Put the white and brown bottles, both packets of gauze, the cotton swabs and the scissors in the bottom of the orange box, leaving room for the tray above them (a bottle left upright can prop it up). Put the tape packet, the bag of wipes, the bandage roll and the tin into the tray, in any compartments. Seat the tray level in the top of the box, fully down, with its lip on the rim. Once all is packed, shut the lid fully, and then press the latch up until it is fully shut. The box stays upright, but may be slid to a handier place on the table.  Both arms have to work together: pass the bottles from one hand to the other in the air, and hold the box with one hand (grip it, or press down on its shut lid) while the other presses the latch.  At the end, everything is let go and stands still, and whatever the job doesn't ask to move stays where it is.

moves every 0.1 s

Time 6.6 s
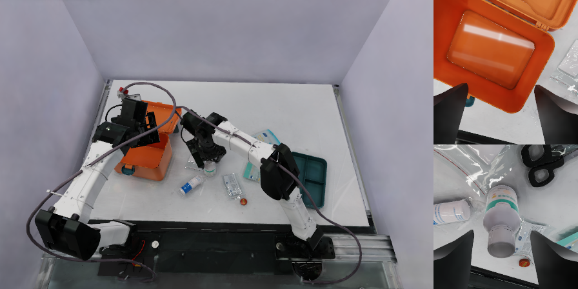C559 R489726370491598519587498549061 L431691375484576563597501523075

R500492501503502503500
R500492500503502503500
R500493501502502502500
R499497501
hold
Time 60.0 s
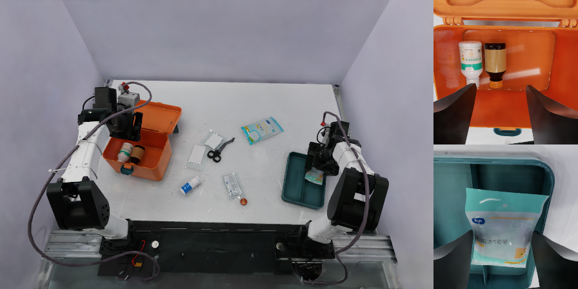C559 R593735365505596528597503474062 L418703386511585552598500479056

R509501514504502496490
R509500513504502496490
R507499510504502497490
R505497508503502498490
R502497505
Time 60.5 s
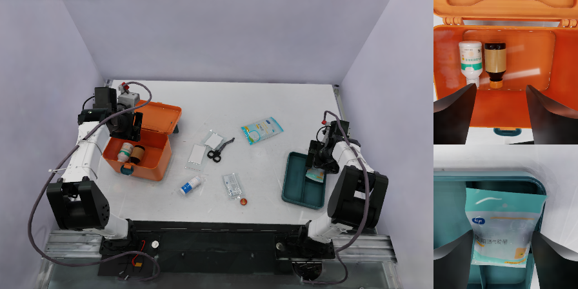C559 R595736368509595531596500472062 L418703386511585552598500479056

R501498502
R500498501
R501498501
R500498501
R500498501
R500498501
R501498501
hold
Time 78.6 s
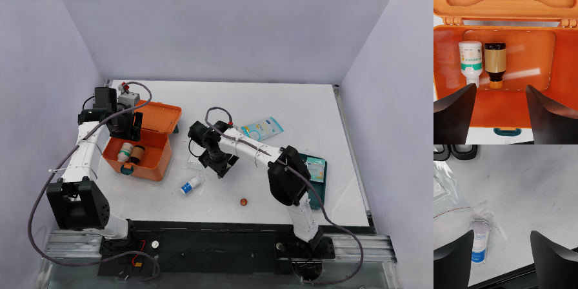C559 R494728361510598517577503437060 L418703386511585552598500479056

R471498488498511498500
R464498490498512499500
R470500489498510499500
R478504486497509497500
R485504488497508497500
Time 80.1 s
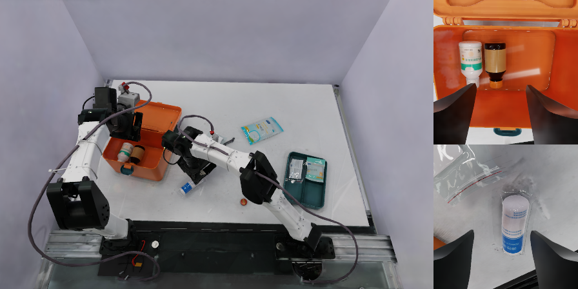C559 R473734358513599511566500425060 L418703386511585552598500479056

R500497493
R501496494
R501496494
R501496494
R500497495
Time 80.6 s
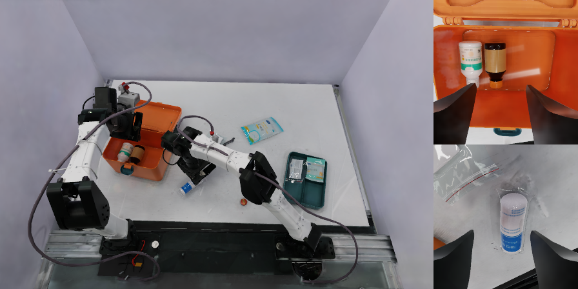C559 R473734357513599511565499424060 L418703386511585552598500479056

R500497496
R500499498
R502501500
R502502501
R501502501
R501502501
R501502501
R501501501
R501501501
hold
R501501501
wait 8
R500501497
R498500494
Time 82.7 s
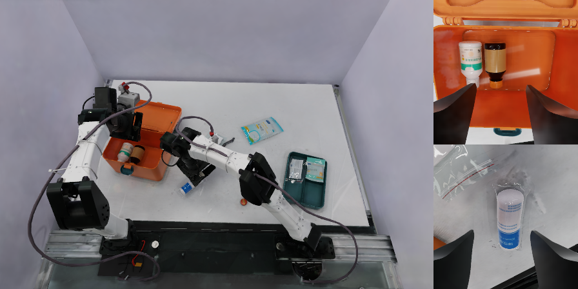C559 R473734356515598510565498424060 L418703386511585552598500478056

R497500491
R494497490
R493497488
R492495488
R493495490
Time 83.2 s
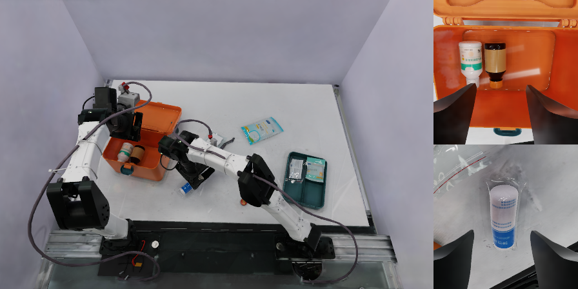C559 R472735353516598510565497424060 L418703386511585552598500478056

R495495493
R496494496
R496493498502501503500
R495492498502501503500
R495491498502501503500
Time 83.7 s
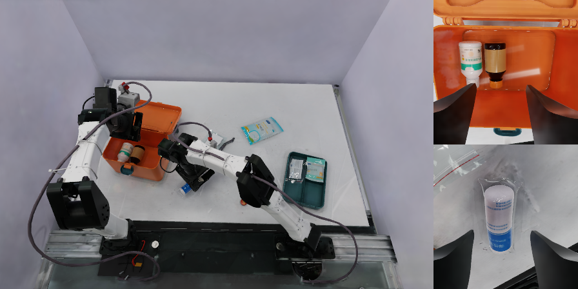C559 R473736352517598509565496424060 L418703386511585552598500478056

R494488499502501503500
R495488499502500503500
R496488501501500503500
R497489502501500503500
R498490502
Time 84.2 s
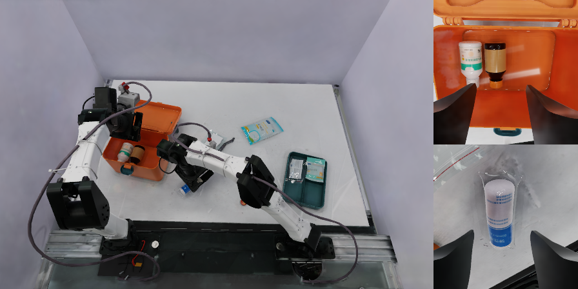C559 R472735351516598510565497424060 L418703386511585552598500478056

R498492502
R499496501
hold
R502503500
R502503500
R502503500
R502503500
R502503499
R502503499
R501503499
R501503499
R501503498
R501502499
R501503499
R501502499
R501509499
R501515499
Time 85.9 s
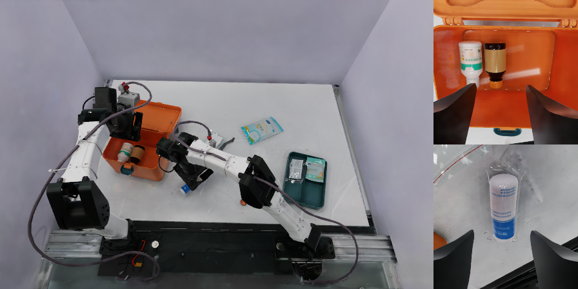C559 R471733352514598511565499424060 L418703386511585552598500478056

R502519500
R499514501
R496511503
R494509503502500503500
R496510503
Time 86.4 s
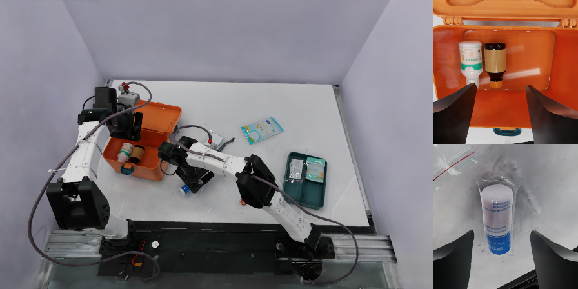C559 R472739351516598510565497424060 L418703386511585552598500478056

R496510503
R495508504
R495507503
R496505503
R496502503
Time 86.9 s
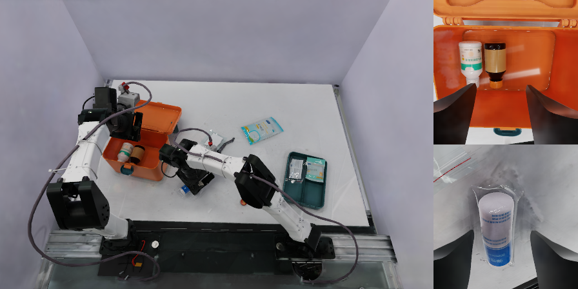C559 R472742351516598510565497424060 L418703386511585552598500478056

R496500503
R497500502
R497500502
R497500502
R498498502
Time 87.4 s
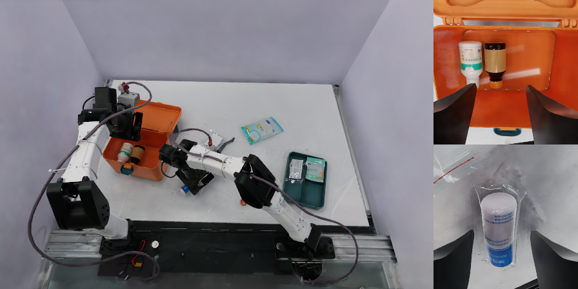C559 R472743351515598510565498424060 L418703386511585552598500478056

R498498502
R499498501
hold
hold
hold
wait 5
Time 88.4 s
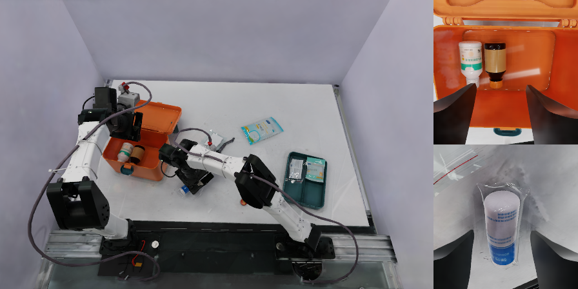C559 R471742352514598511565499424060 L418703386511585552598500478056

R501500500500500499460
R501501500500500499460
R501501500500500499463
R501501500500500499489
R501500500500500499491
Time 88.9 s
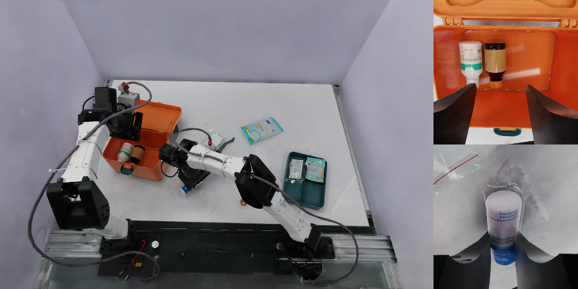C559 R471742352514598511565499424021 L418703386511585552598500478056

R501500500500500499492
R501500501500500499492
hold
hold
R498501501
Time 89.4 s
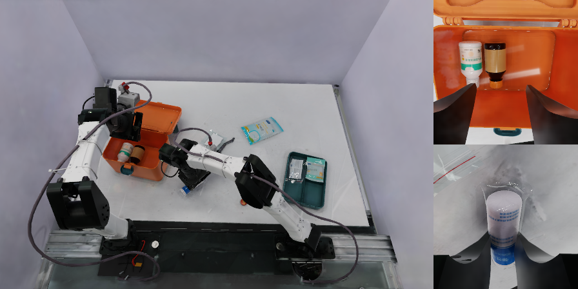C559 R472742351515598511565499424021 L418703386511585552598500478056

R498501501
R499502501
R500503500
R501504499
R501505499
R501505500
R501505500
R501504499
R501504499
R501504499
R501504500
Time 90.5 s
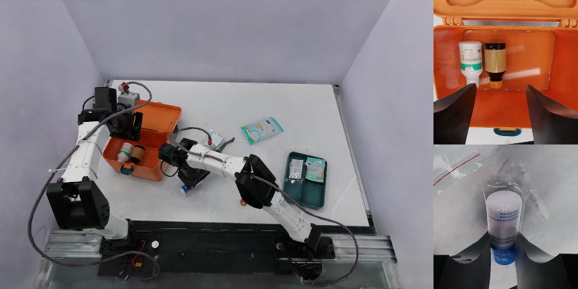C559 R471741352514598511565499424021 L418703386511585552598500478056

R501503500
R501502500
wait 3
R504485497
R508470495
R522459495500498501490
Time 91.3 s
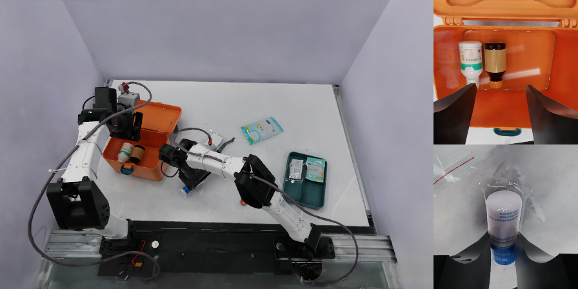C559 R473742351517598510565497424021 L418703386511585552598500478056

R534449496500495502490
R544451499501493504490
R547459503501491504490
R547475504501490504490
R528487504501491503490
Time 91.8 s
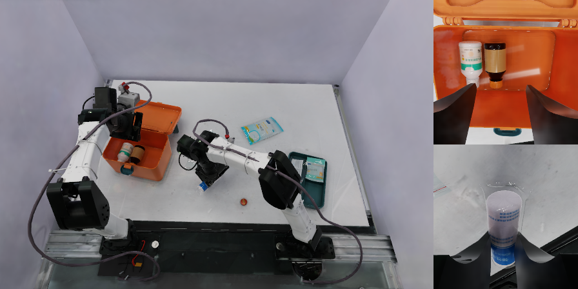C559 R489730350517598509568495427021 L418703386511585552598500478056

R526490504502490504490
R526488505503489505490
R537486504503488505490
R526483504503490505490
R526483509504490506490
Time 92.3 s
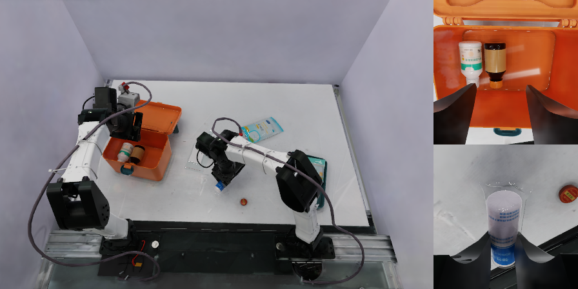C559 R504729351516598509574494433021 L418703386511585552598500478056

R529487507503489505490
R539490504502488504490
R528488503503490504490
R527486506503490505490
R528488506503489505490
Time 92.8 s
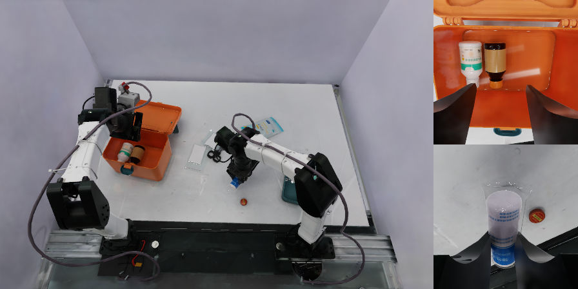C559 R517728352514598510578495438021 L418703386511585552598500478056

R537491504502487504490
R528491504502490504490
R527490505503489504490
R528491504503488504490
R536492503502487504490
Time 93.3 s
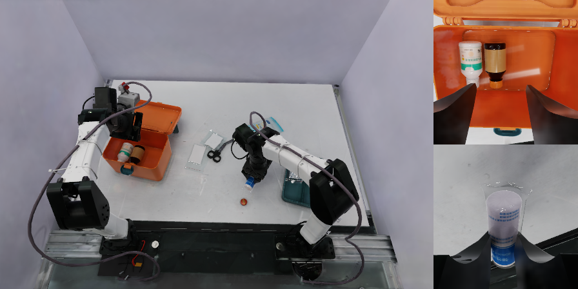C559 R532727352514599510584494447021 L418703386511585552598500478056

R527491504502490504490
R527492505503489505490
R527495503503487505490
R536497502502486504490
R526494504503490504490
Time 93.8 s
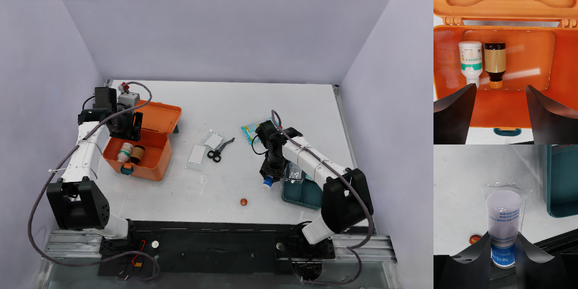C559 R546726352513599510588494452021 L418703386511585552598500478056

R525496505504488505490
R526500504503487505490
R535502504503486505490
R526499506504489504490
R523502507505487504490
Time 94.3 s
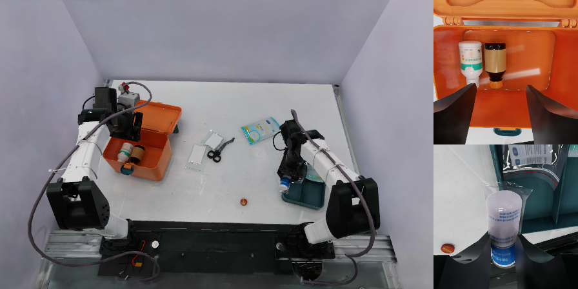C559 R562727352511599510591494459021 L418703386511585552598500478056

R523505507505485504490
R528508507504486504490
R522505508505489504490
R509509509506490504490
R499514509506491504490
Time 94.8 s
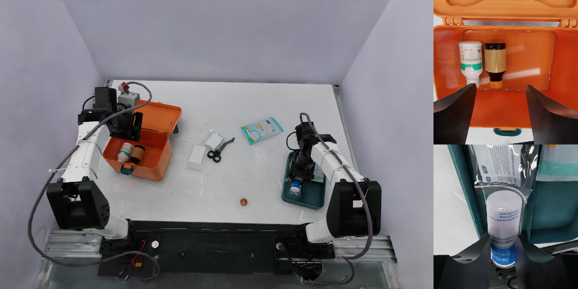C559 R571731352509599510594495467021 L418703386511585552598500478056

R496517508506494504490
R496511510506496504490
R495510511506497504490
R495509511505497504490
R495512509504498503490
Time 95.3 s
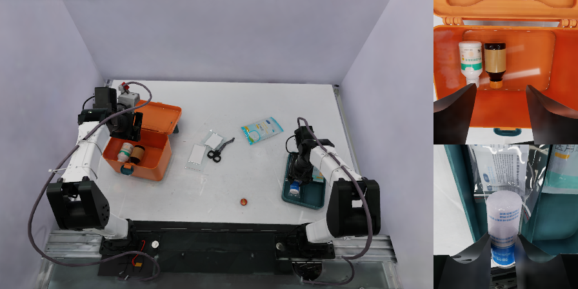C559 R571736352508599512595496470021 L418703386511585552598500478056

R495512507503498503490
R495511507504498503490
R495511507504498503490
R495510507504498503490
R495508507503498503490
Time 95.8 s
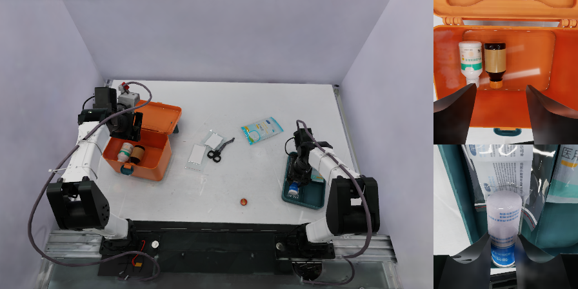C559 R571739353508599514595496471021 L418703386511585552598500478056

R496507505502498503490
R496506504502498503490
R496506504502498503490
R496506504502498503490
R496505503502498503490
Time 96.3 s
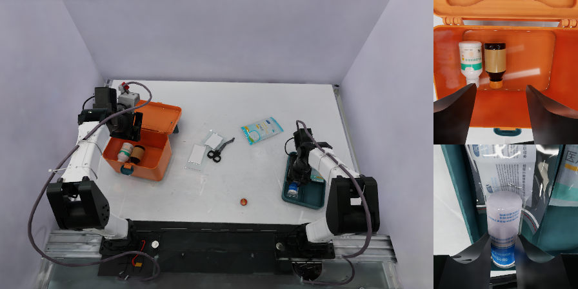C559 R571739353507599515596497471021 L418703386511585552598500478056

R496505503
R497503503
R498502502
R498500502
hold
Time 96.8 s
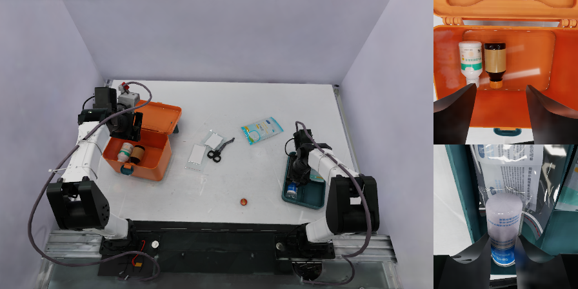C559 R570741354505599516596500473021 L418703386511585552598500478056

hold
hold
hold
hold
R501499500500501499516
R501499500500501499516
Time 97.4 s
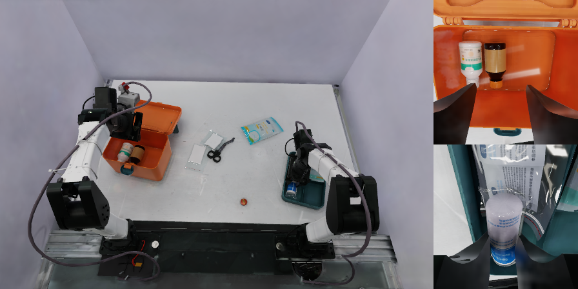C559 R570741354504599516596500473028 L418703386511585552598500478056

R501499500500501499513
hold
hold
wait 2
R501478500
R501457500
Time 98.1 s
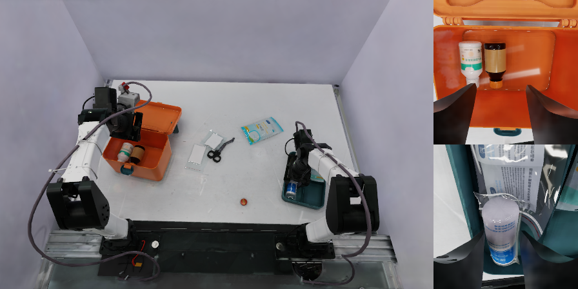C559 R570740353505599514596499473035 L418703386511585552598500478056

R487452496500501500514
R474455493502501500514
R468471485500501500511
R462484480
R462489483499503500500
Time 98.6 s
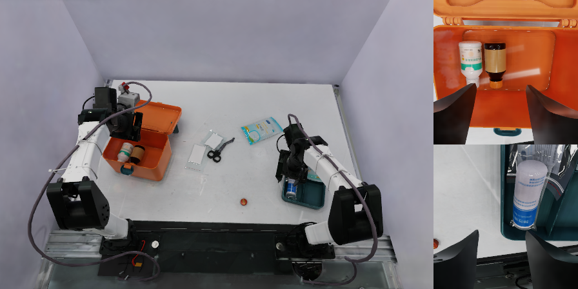C559 R561729351505599514597499475049 L418703386511585552598500478056

R460489487501504500500
R458489488502504500500
R457489489503505500500
R459490490503505501500
R458493490502506501500
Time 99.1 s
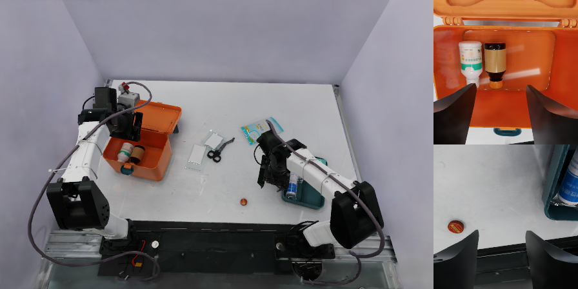C559 R544728345505599515597499477049 L418703386511585552598500478056

R460497490501506500500
R461499490501506500500
R472498493501505500500
R477500496502505500500
R480501499502505500500
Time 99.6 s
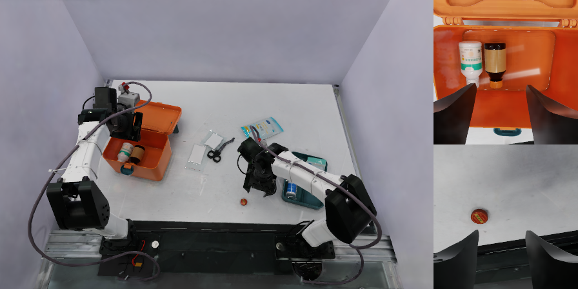C559 R533730341505599514597498474049 L418703386511585552598500478056

R480503499502503500500
R480502501503503501500
R482500503503502501500
R484499504504502501500
R485499503503501501500
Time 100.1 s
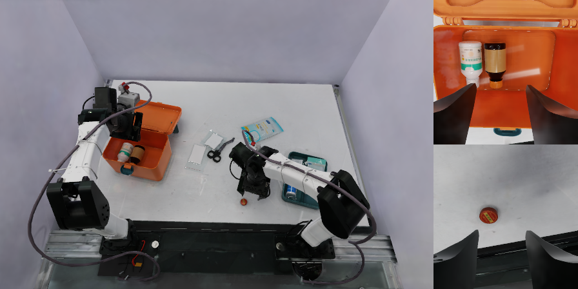C559 R528733339507599513596497473049 L418703386511585552598500478056

R485499503503501501500
R485499503503501501500
R486499503503501501500
R489497504503501502500
R491496505503501502500
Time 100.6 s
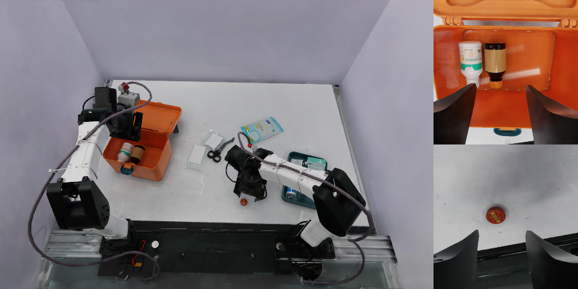C559 R525734338507599514596497472049 L418703386511585552598500478056

R493495505503501502500
R494495505
R495495504
R495495504
R495495503
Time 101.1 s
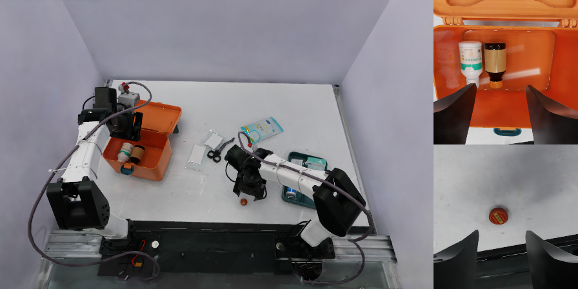C559 R525734339506599515596498471049 L418703386511585552598500478056

R496496503
R498497501
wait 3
R499506499
R499514498
R499514498
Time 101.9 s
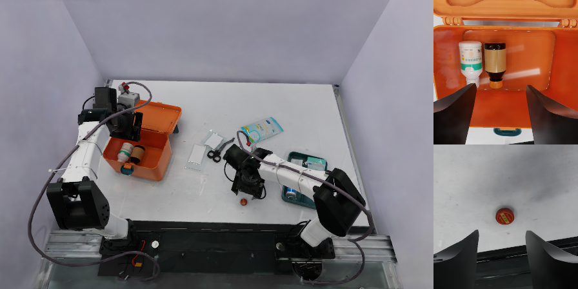C559 R523733340505598517596501471049 L418703386511585552598500478056

R502519496
R504523494498500497500
R505525493497500497500
R505521493497500497500
R506519494498500498500
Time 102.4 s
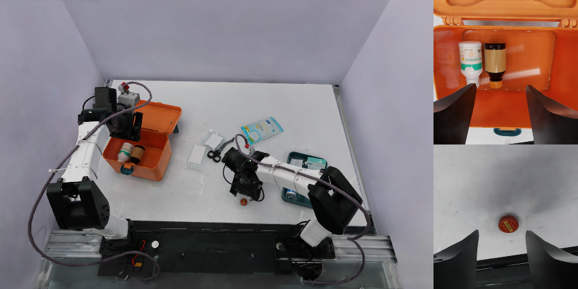C559 R522737340504598518596501471049 L418703386511585552598500478056

R506518494
R506519493498500498500
R506520493497500497500
R506520494497500497500
R507518494497500497500
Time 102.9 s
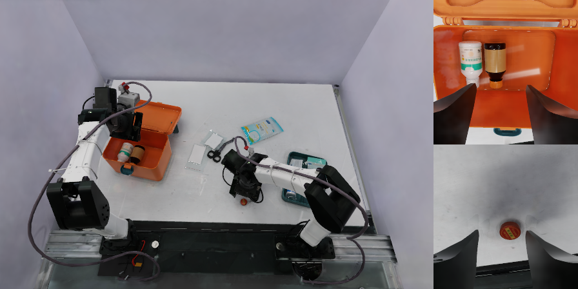C559 R521741340504598518596501471049 L418703386511585552598500478056

R508514493498500498500
R507511493498500498500
R507510493498500498500
R507509493498500498500
R507509493498500498500
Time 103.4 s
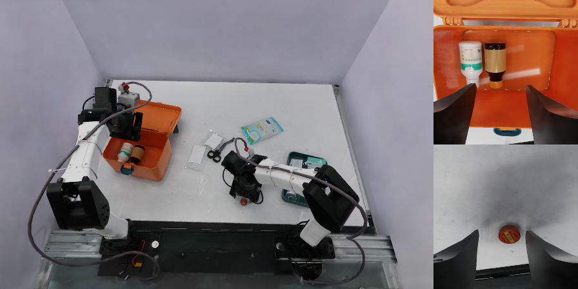C559 R522742340505598518596501471049 L418703386511585552598500478056

R507507494498500498500
R504504497
R501502499
hold
hold
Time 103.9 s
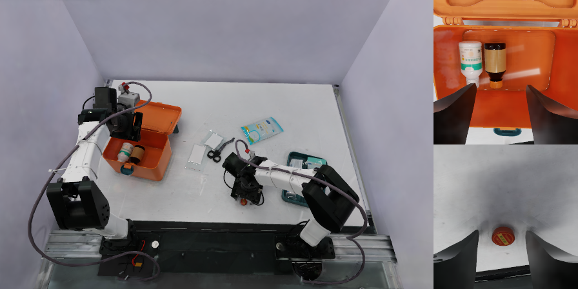C559 R523744339506598517596499471049 L418703386511585552598500478056

hold
R501501499499500499462
R501501499499500499462
R501501499499500499473
R500500500499500500488
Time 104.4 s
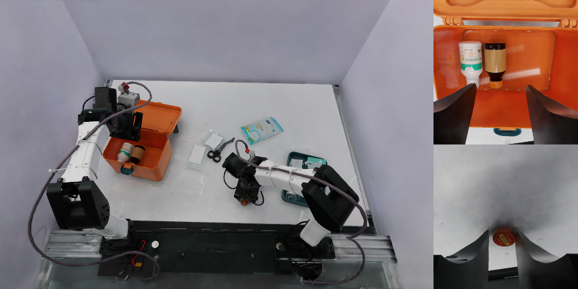C559 R523744339506598516596499471025 L418703386511585552598500478056

R500500500499500500488
R500500499499500500488
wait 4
R500485500
R501469499
R514458502
R525449506
R538456507
R546467506
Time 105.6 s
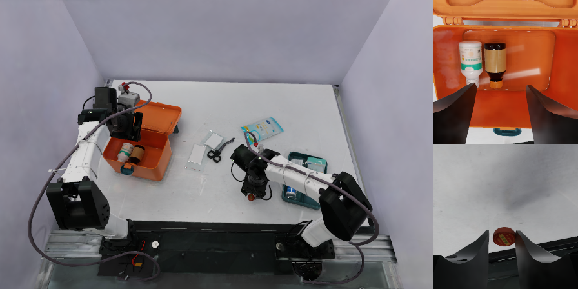C559 R530733340506598517595499468025 L418703386511585552598500478056

R547478503499496500490
R548486500498494499490
R549489498497493499490
R547488499497493500490
R546488500498493501490
